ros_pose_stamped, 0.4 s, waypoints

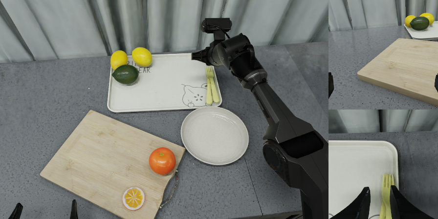R 595 -159 102, 68 -1 -73, -1 -100 1, 17. L 182 284 73, 99 2 -12, 1 -100 -8, 106. Camera 16 40 638, 59 -5 -81, -8 -100 0
right_pose: {position: {x: 0.5945, y: -0.1594, z: 0.1024}, orientation: {x: 0.931, y: -0.005, z: 0.365, w: 0.005}}
right_gripper: {position: 0.0166}
left_pose: {position: {x: 0.1819, y: 0.2845, z: 0.0727}, orientation: {x: -0.749, y: 0.022, z: -0.662, w: 0.031}}
left_gripper: {position: 0.1064}

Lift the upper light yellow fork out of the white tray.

right_pose: {position: {x: 0.5672, y: -0.1704, z: 0.0384}, orientation: {x: 0.947, y: -0.005, z: 0.320, w: 0.006}}
right_gripper: {position: 0.0156}
